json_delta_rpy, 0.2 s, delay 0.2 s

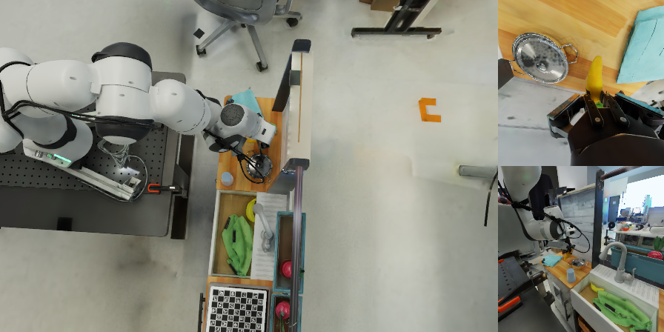R 650 141 58, 33 15 -93, -38 93 2, 26. Camera 620 -272 1318, -2 22 -98, 99 10 0

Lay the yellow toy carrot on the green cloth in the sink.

{"arm": {"position": {"x": -11.8, "y": -22.2, "z": 15.4}, "rotation": {"roll": -0.4, "pitch": 2.5, "yaw": -6.6}, "grip": 0.00}}
